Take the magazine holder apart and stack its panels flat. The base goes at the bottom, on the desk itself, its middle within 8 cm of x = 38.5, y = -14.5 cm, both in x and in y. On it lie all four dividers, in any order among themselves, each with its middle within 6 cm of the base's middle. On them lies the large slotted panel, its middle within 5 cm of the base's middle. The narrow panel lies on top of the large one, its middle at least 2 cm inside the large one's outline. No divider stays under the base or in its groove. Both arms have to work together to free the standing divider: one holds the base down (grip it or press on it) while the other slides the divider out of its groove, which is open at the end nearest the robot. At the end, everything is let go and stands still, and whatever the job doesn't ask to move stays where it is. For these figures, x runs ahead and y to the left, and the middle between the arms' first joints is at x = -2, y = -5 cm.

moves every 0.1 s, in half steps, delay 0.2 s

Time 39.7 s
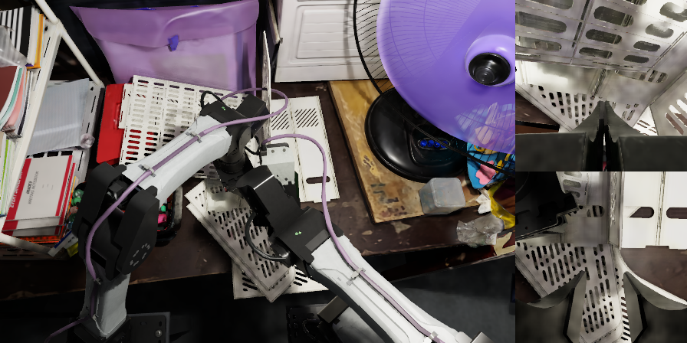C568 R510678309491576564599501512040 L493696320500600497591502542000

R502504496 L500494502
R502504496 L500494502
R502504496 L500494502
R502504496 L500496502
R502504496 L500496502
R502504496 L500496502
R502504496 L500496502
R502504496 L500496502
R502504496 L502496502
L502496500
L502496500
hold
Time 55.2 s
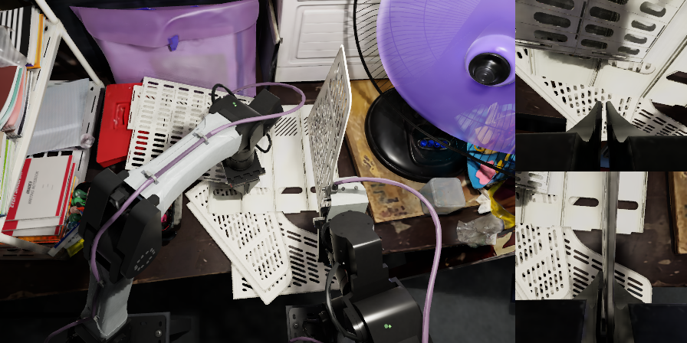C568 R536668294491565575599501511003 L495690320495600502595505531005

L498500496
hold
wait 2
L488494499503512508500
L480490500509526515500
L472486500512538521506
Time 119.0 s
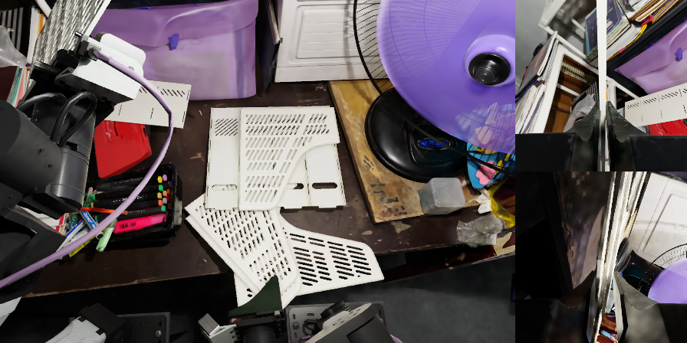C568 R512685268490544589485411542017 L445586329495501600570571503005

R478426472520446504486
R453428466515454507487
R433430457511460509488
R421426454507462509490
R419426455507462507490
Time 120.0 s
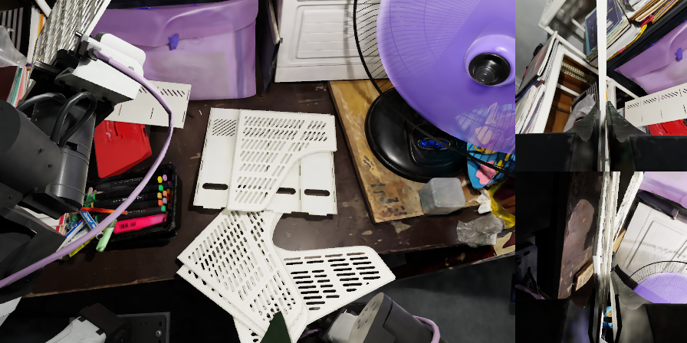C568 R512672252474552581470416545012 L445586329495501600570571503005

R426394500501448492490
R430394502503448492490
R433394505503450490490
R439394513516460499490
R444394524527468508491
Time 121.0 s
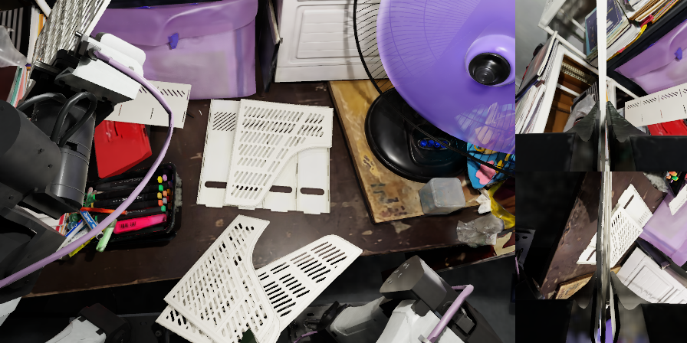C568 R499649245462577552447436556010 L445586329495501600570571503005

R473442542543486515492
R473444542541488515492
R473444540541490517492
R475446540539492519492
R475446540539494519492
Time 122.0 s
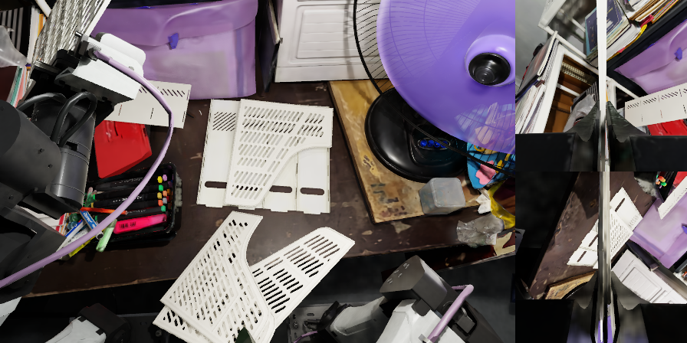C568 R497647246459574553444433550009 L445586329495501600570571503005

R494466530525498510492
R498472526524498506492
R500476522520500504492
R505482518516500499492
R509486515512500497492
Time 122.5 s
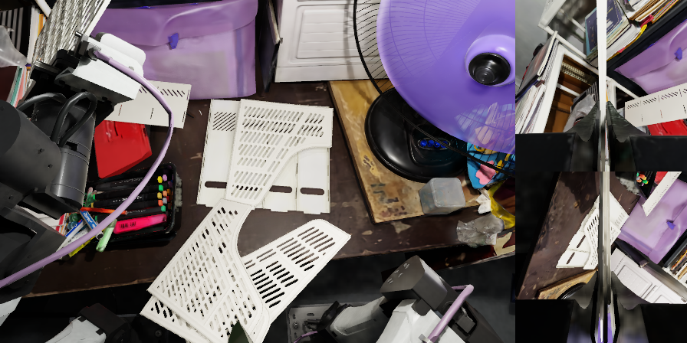C568 R495644248454568557448427545009 L445586329495501600570571503005

R511492513510500495492
R513494511509500493492
R513496511507502493492
R515496509507502491492
R515498509507502491492
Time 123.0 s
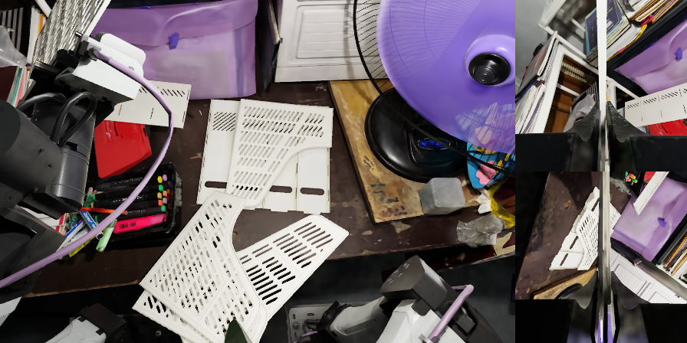C568 R494642249452564560451424542009 L445586329495501600570571503005

R528498530503500490492
R544496550501498488492
R559496567499498486492
R568498576497496484492
R568502574499496482492
R569506572502498480492
R567504570505504484492
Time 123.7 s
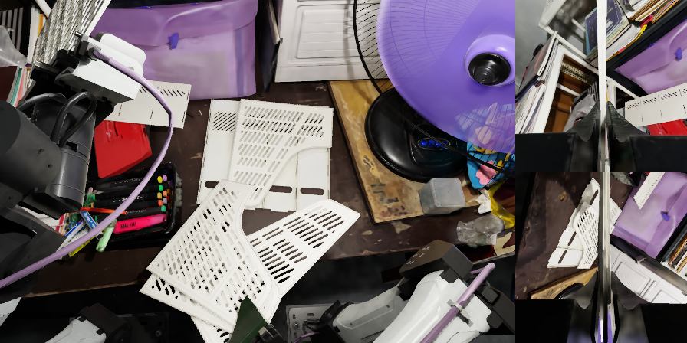C568 R499640258451564559454424545009 L445586329495501600570571503005

R567500570509512491492
R567496572512516497492
R566490577516520499492
R556492583522516506492
R540496581523510510492
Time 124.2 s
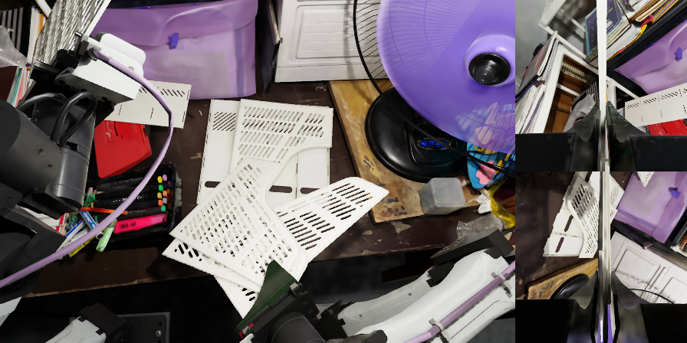C568 R509638271454563563461422550009 L445586329495501600570571503005

R502508570525496518492
R455508557523484534492
R412506549524472550492
R386500551525464560492
R383496559525460568492
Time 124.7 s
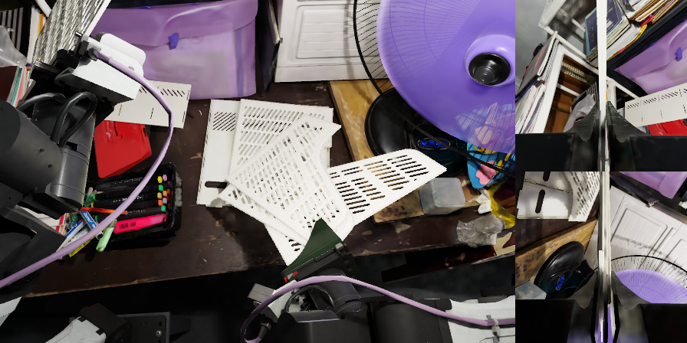C568 R528643288469556577461419543009 L445586329495501600570571503005

R388490567524456572492
R389480577530450575492
R389468583536442575492
R384438573544440572492
R381416555549438566492
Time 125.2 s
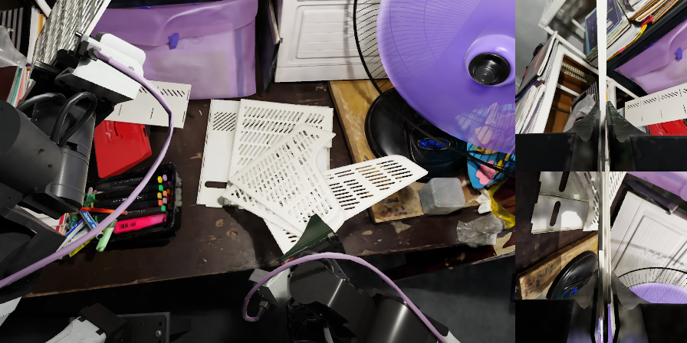C568 R528657293470559575464420548009 L445586329495501600570571503005

R379408530548436552492
R381398513545440544492
R395394510543448544492
R417414532543454544492
R432434551543454546492
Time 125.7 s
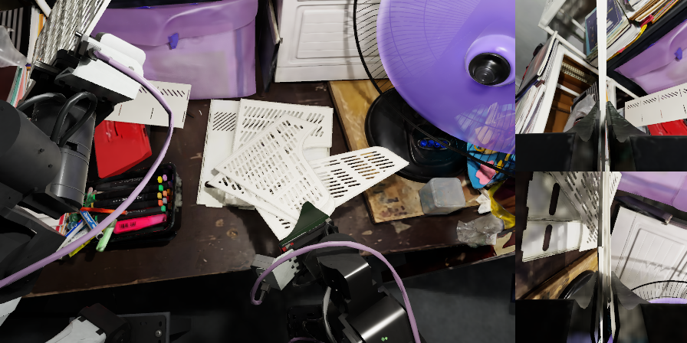C568 R525662301458552574473415545009 L445586329495501600570571503005

R438430547543458544492
R441436541541454535492
R441440535538452529492
R447446538536452527492
R448442528536456523492
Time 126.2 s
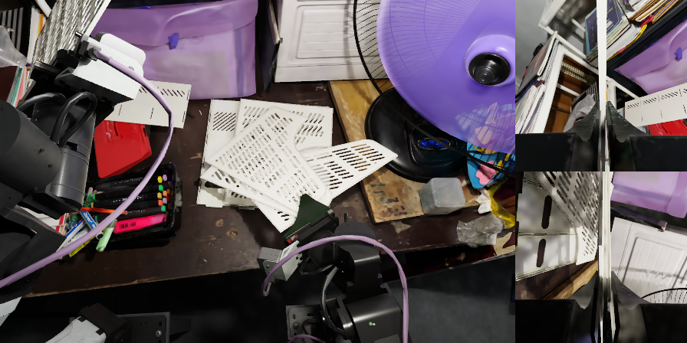C568 R524666306448545573479411540009 L445586329495501600570571503005

R448444522534458521492
R450448518535460519492
R454450518533462519492
R459452517533464517492
R459452515531466517492
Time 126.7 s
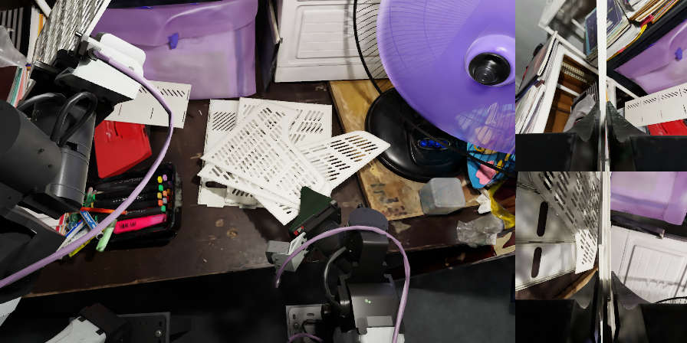C568 R525668310441542570481409538009 L445586329495501600570571503005

R461454515531466517492
R463456515529466516492
R463458513529468516492
R459456509529470514492
R457454505527472514492
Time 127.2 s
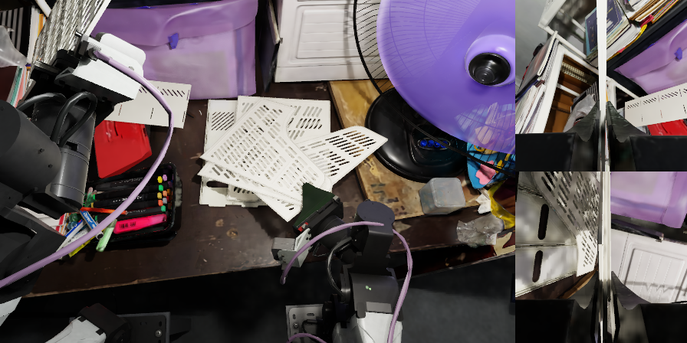C568 R526669313438540568480409536009 L445586329495501600570571503005

R459450505527472514492
R461450505527474514492
R462450503527474514492
R460450503527474514492
R462450503525476514492
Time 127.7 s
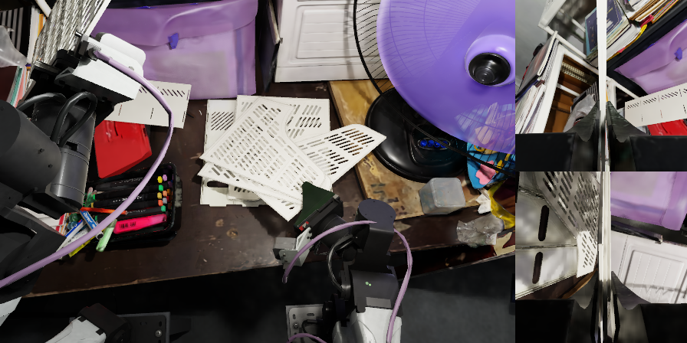C568 R526670313437539567480408535009 L445586329495501600570571503005

R465448505525478512492
R473446506525482512492
R477446506525484510492
R481448509524488506492
R487448511526490502492
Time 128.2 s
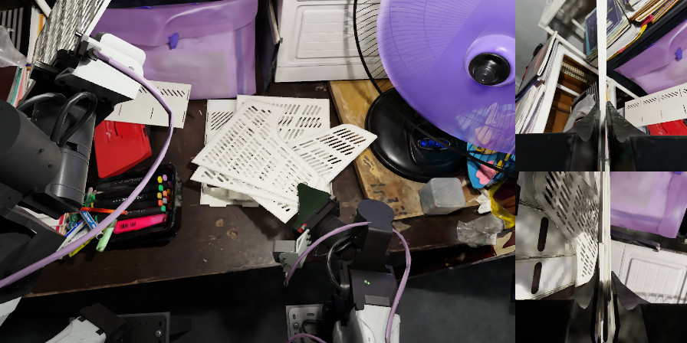C568 R523670312431536563482407533009 L445586329495501600570571503005

R497450516526496498492
R501452518526498496492
R503456518524500496492
R505462516522500496492
R505468514518500495492
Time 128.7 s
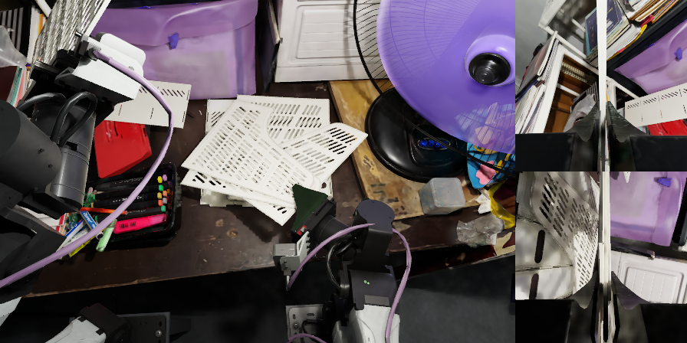C568 R521668312427532560484406531009 L445586329495501600570571503005

R503476510512500497492
R504484506508502497492
R504488504506502496492
R502492504
R502496504
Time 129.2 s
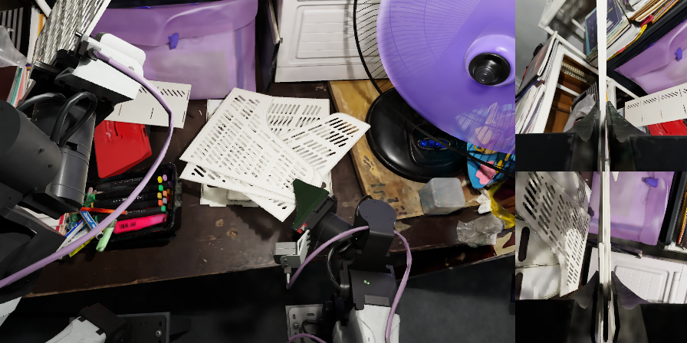C568 R521665313427528562484404525009 L445586329495501600570571503005

R504496504
R506496504
R504496504
R502496502
R504498502
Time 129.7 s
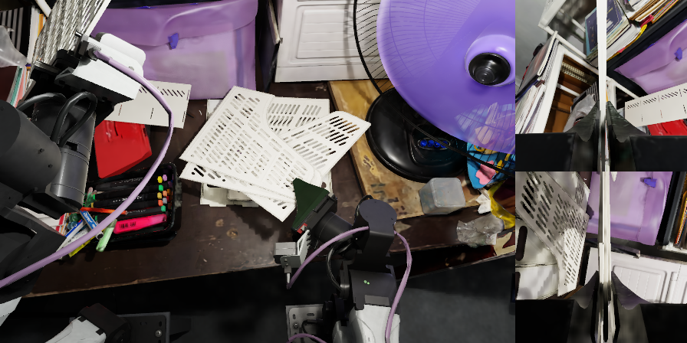C568 R521665313427528562483404523009 L445586329495501600570571503005

hold
hold
hold
hold
hold
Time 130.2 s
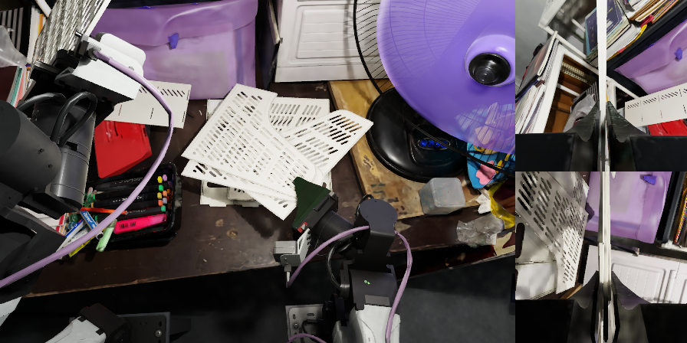C568 R521664314428528563483404523009 L445586329495501600570571503005

hold
R499518508498494502492
R499534516498488500492
R496544520500480502492
R493548517502476502492
R485536511510478503492
R478530504512480503492
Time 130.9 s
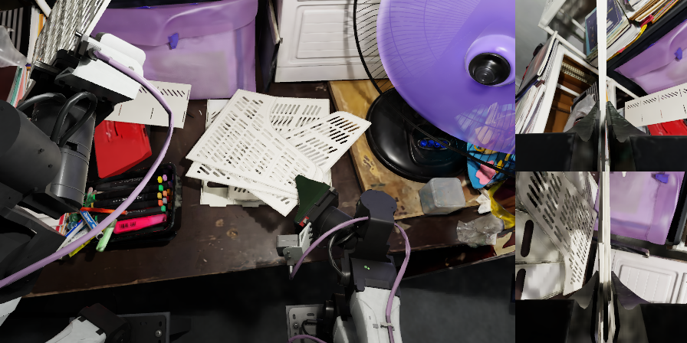C568 R523670317427532560482406528009 L445586329495501600570571503005

R474530498512484505492
R473542492506488506492
R475554486494494502514
R479564482480500496509
R489576483468508493525
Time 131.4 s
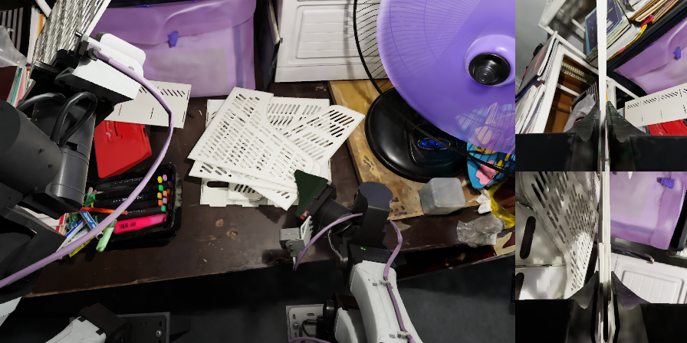C568 R522676322425530558479405522010 L445586329495501600570571503005

R501594482459516491516
R507604483453520488528
R510606481449522488518
R520594474445530486513
R531578468445536484500
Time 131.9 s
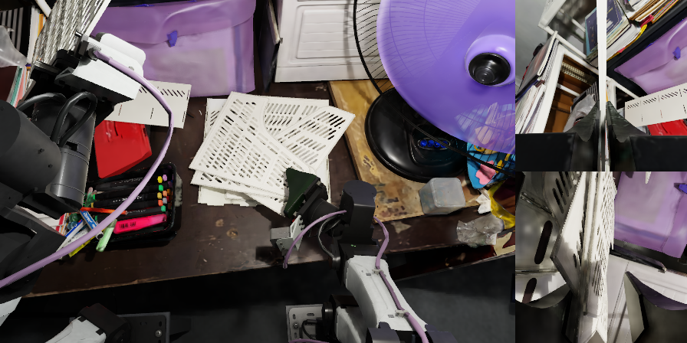C568 R520682323428539558473408528047 L445586329495501600570571503005

R541562461447540484500
R550556452449540484500
R557560442453534488500
R560564433456526493500
R543564437460518497500
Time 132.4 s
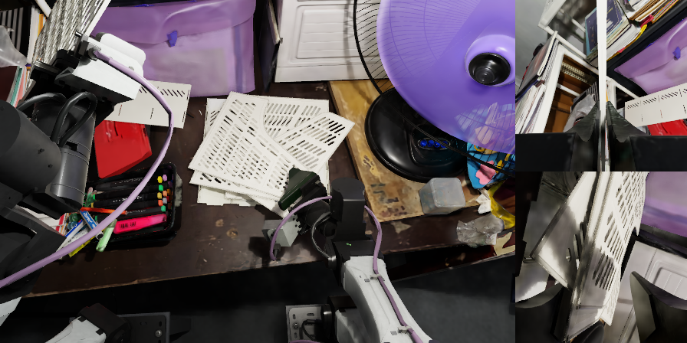C568 R523686323442554562470416545054 L445586329495501600570571503005

R539560439464514497500
R529556440468508497500
R531550442472508498500
R520546447474504500500
R510546449474502502500
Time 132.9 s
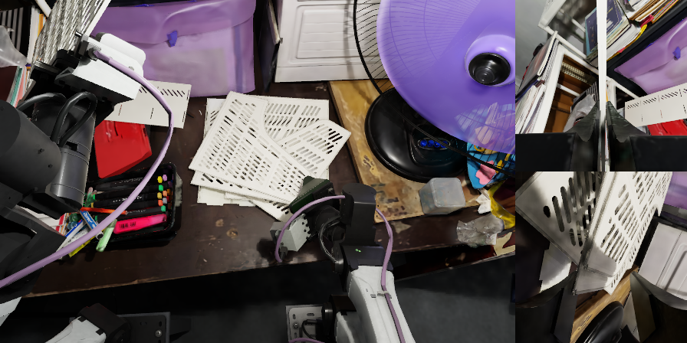C568 R531688319450560562472421555054 L445586329495501600570571503005

R506546448474500504500
R506542448476500504500
R506540448475500506500
R502542448473500506500
R500542450473498508500
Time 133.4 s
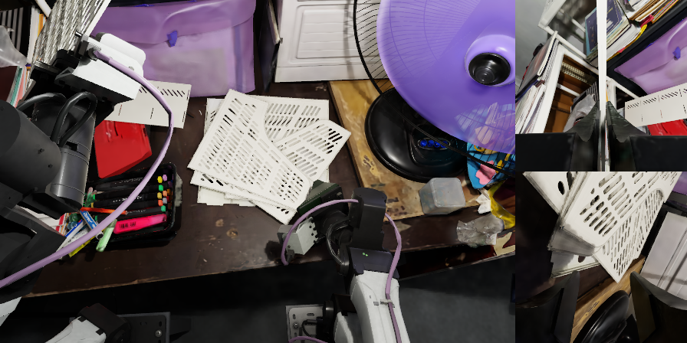C568 R536689316455563563472423557054 L445586329495501600570571503005

R494542451475498508500
R490540455475498510500
R483540457477498510500
R485540459477498510500
R485540459477498510500
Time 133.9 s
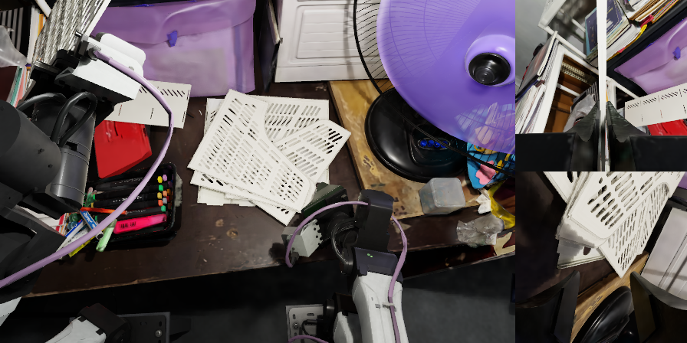C568 R539689315456564563471424558054 L445586329495501600570571503005

R485540459477498510500
R487538461479500510500
R491534467481500507500
R494530473486500505500
R496526478488500503500
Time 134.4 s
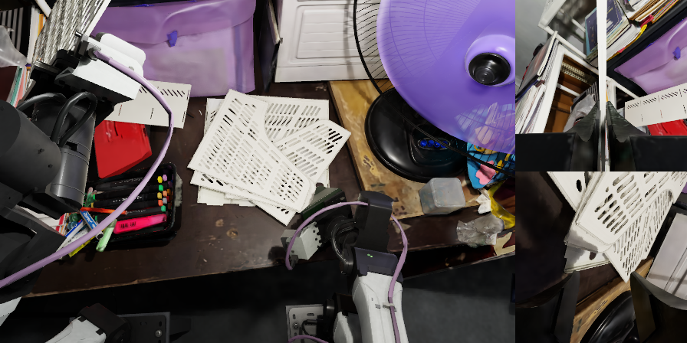C568 R537690313454566560472425560054 L445586329495501600570571503005

R497520484492502503500
R499510492
hold
hold
hold
